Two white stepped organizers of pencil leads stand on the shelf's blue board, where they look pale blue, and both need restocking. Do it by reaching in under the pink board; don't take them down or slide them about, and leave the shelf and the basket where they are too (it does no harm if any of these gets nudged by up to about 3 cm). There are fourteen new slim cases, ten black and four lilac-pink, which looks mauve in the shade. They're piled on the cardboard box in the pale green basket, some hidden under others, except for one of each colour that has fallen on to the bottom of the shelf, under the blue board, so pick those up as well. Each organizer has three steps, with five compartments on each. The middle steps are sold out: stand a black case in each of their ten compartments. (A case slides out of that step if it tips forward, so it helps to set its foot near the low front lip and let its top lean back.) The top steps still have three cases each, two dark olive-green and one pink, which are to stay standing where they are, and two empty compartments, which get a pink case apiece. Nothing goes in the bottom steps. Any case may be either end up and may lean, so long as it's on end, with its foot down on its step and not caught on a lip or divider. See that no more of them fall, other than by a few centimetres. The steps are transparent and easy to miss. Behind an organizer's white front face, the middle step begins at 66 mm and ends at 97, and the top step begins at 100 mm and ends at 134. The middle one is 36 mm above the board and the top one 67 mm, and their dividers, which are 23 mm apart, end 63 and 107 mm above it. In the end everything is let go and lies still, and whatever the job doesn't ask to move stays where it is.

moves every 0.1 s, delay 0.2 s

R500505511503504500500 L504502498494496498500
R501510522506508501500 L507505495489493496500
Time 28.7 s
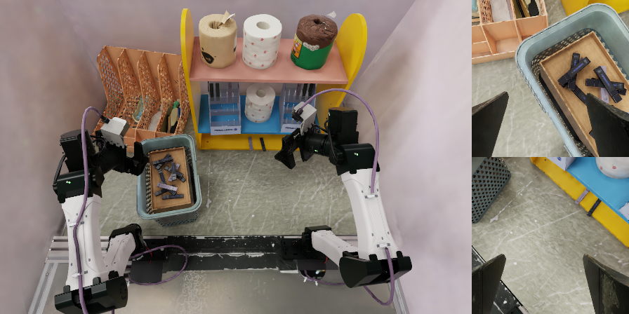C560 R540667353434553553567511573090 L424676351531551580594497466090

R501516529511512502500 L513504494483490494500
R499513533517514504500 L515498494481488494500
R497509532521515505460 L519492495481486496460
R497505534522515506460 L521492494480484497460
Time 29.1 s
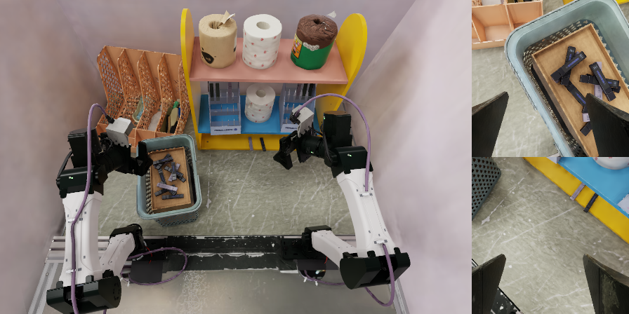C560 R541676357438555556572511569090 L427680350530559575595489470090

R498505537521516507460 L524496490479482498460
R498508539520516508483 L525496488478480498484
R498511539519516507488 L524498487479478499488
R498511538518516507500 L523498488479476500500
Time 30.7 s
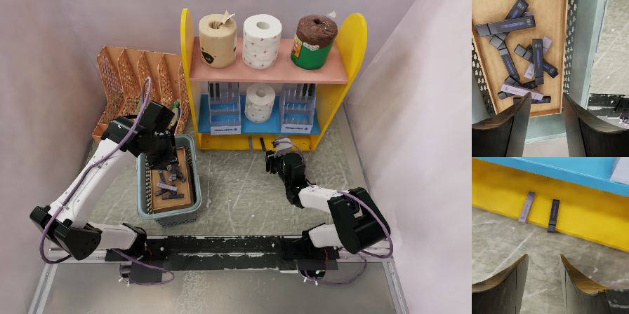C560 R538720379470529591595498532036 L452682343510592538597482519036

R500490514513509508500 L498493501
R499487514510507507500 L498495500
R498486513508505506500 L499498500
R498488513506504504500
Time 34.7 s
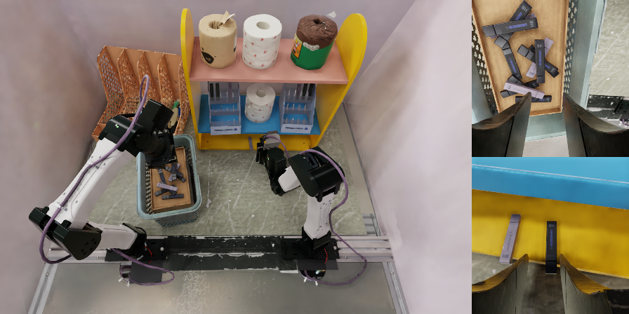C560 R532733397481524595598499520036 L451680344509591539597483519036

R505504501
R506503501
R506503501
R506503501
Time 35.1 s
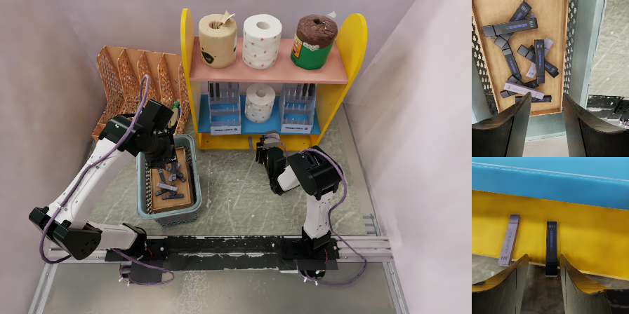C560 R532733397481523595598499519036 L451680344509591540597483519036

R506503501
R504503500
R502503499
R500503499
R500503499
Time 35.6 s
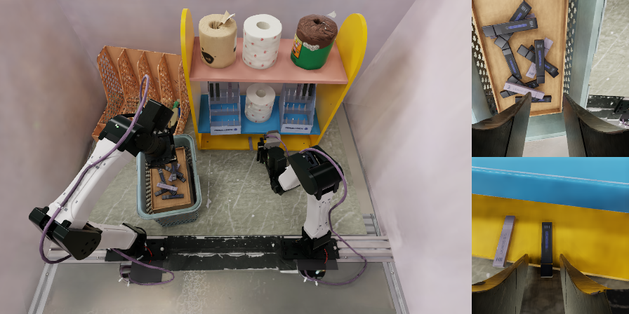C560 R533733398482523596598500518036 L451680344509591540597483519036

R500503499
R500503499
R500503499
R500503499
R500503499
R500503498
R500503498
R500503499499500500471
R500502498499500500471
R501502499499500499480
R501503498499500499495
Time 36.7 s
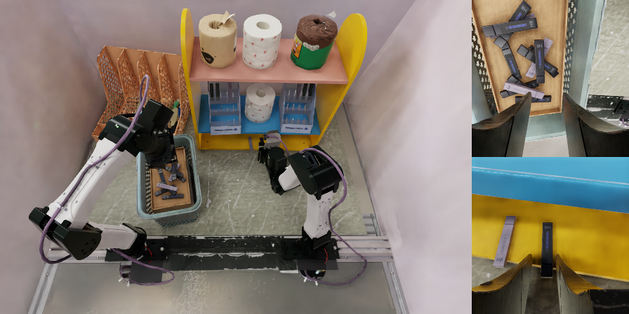C560 R533733398482523596598500519027 L451680344509591540597483519036

R501496495500500500495
R502490491501500500495
R506486481501500501490
R509482471501501502490
R510479465499505504490
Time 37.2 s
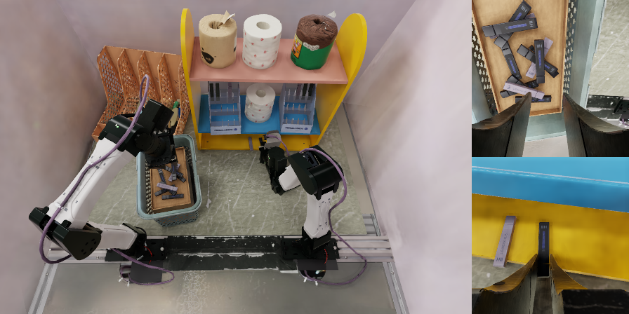C560 R534733397482523596598500519012 L451680344509591540597483519036

R509477464499509507490
R509478467498515510490
R512483469497521512490
R518490468496527511490
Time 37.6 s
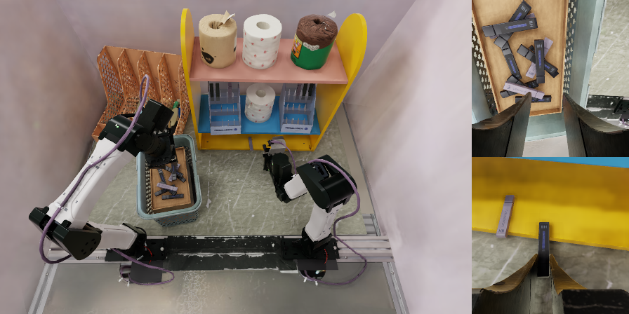C560 R537730387484527595599502516012 L451680344509591540597482519036

R524495463495530509490
R530498459496532507490
R537499457498533505490
R535500465499529503490
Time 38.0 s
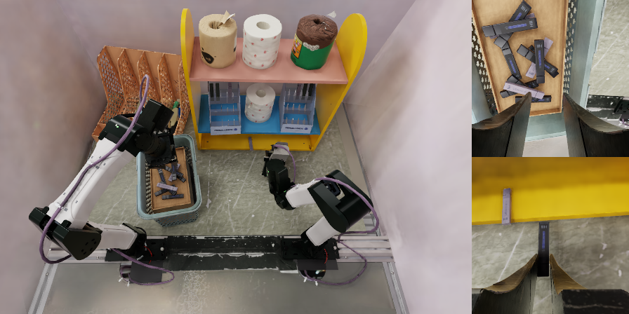C560 R538727377499531595599510498012 L451680344509591540597482519036

R538502464501528502490
R540501462504528502490
R535499467505524501490
R532497469508521502490
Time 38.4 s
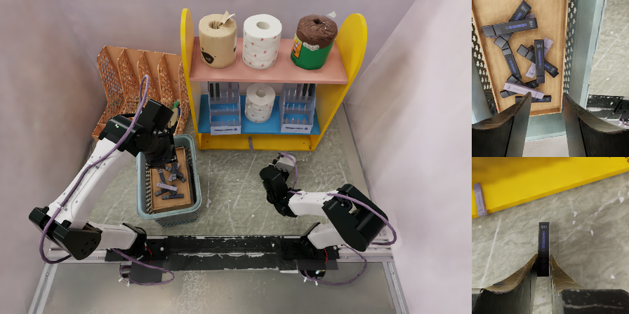C560 R544727367519535592596513475012 L451680344509591540597482519036

R530496471510520503490
R527496472511517502490
R525495474512516501490
R523498479511513497490
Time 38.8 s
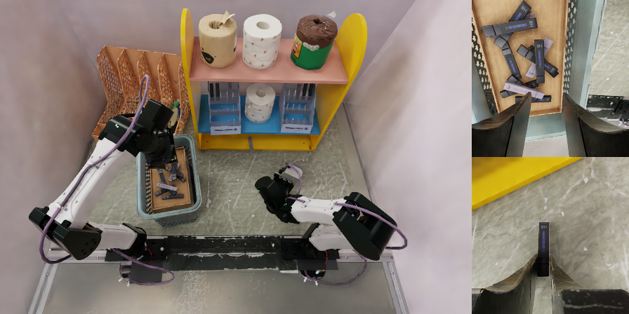C560 R550728359531533589591516462012 L451680344509591540597482519036

R519502482510510494490
R514504489506507490490
R508503495504505490490
R503498501503503491490
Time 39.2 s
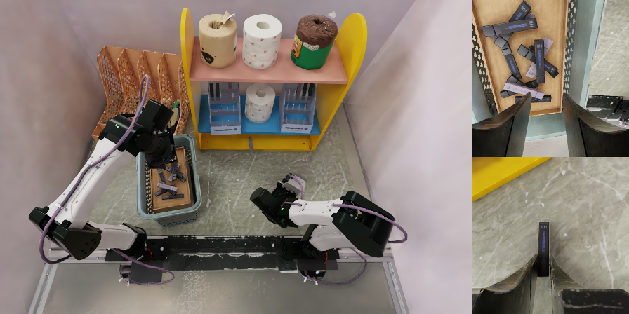C560 R554731352540529587587516454012 L451680344509591540597482519036

R499495504504502493490
R500494504504501493490
R500495504504501493490
R500496504503500493490
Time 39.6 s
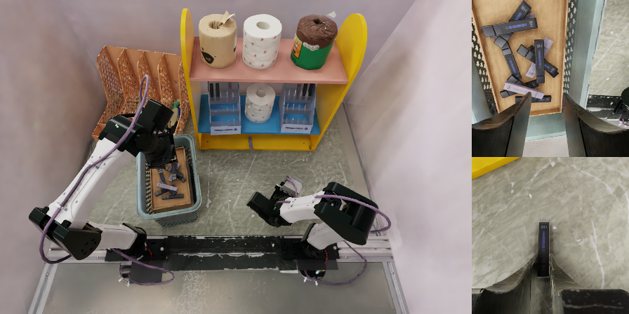C560 R555735350544529585587507452012 L451680344509591540597482519036

R499497503502500493490
R498497503502500495490
R498496502502500497490
R498496501
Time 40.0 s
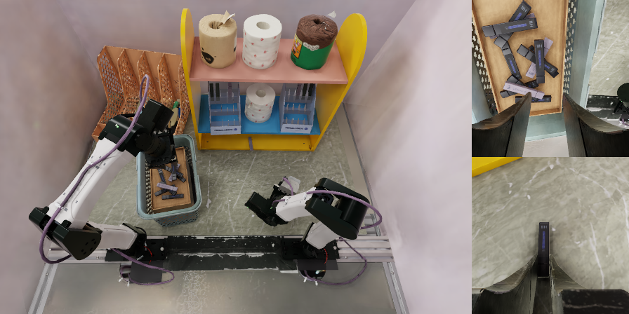C560 R556736351547526584587502451012 L451680344509591540597482519036

R498496500
R498496500
R498496501
R499496501
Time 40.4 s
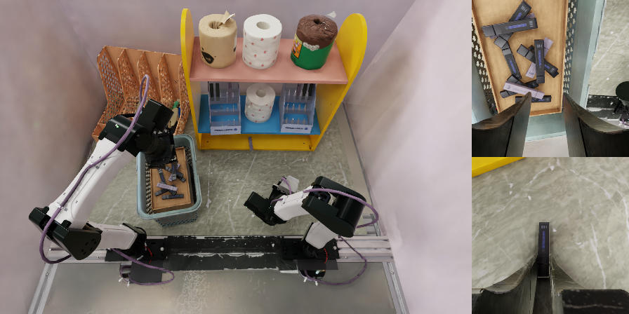C560 R555736351547525584587501451012 L451680344509591540597482519036

R499496501
R499496501
R500496501
R500496501
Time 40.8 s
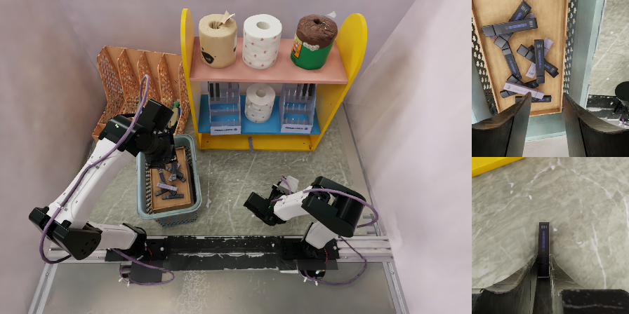C560 R555736351547525585587500451012 L451680344509591540597482519036

R501496501
R501496501
R501496501502500500516
R500497501502500500517
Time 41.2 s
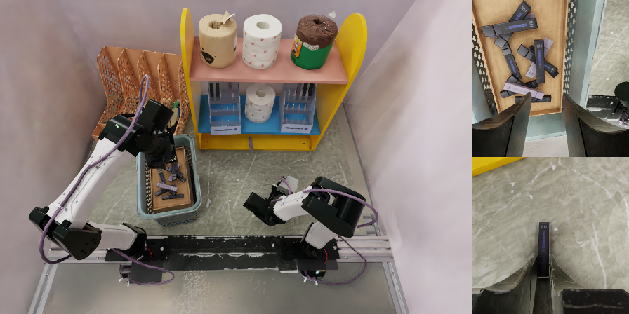C560 R555736351547525585588500452012 L451680344509591540597482519036

R500497501502500500515
hold
R500494499502499503500
R500489498504499507500
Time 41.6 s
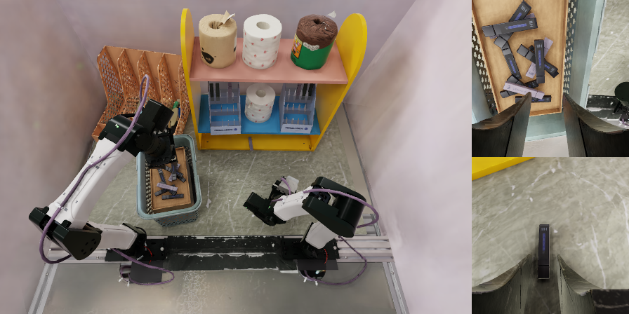C560 R555735351547524585587500451028 L451680344509591540597482519036

R500484494506497513500
R503484490505495514500
R504489490497495514500
R503494494489495513500
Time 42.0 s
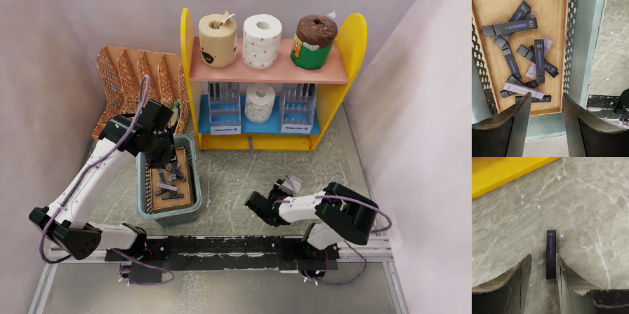C560 R554730351543523587587513453028 L451680344509591540597482519036

R502500499479494509507
R503506501472494506507
R498509504468490505505
R492510504466487507500
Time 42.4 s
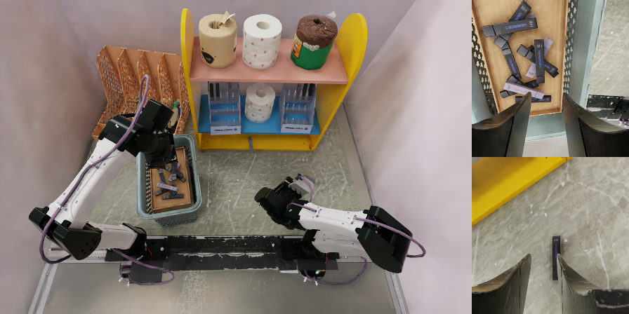C560 R556722351539530587584528453032 L451680344509591540597482519036

R490513503465484509500
R488512501465482511500
R486511500467480513500
R486511499467479514500
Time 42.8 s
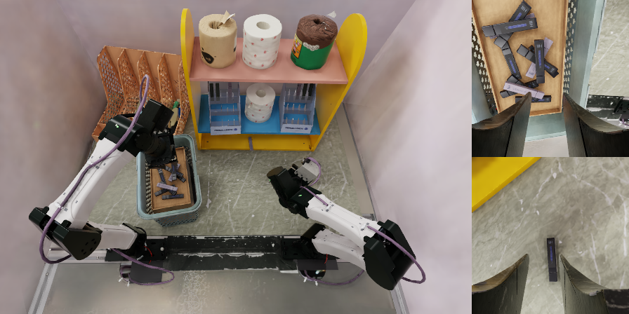C560 R559721355535553577582522448034 L451680344509591540597482519036

R487510499469480515500
R487507500473482515500
R485506498480484513500
R485505498486487511500
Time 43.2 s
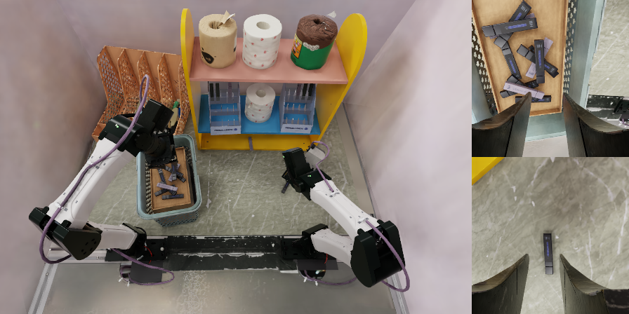C560 R561721357523575562584516449034 L451680344509591540597482519036

R487503499491490509500
R491500504494493508500
R493499507495495507500
R494498508496496507500
